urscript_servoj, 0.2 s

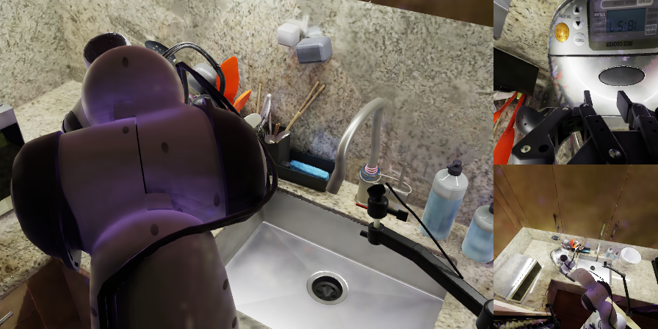R joints -9 30 -1 -94 -20 154 24, 792 -154 392, 48 -23 -84, 36 93 -5, 35. Camera -112 13 1004, 72 -32 -62, -41 -91 0
servoj([-0.1568, 0.5167, -0.0213, -1.6379, -0.3441, 2.6937, 0.4258])
rq_move(152)

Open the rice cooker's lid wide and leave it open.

servoj([-0.1476, 0.5236, -0.0326, -1.6284, -0.3571, 2.7023, 0.4425])
rq_move(153)
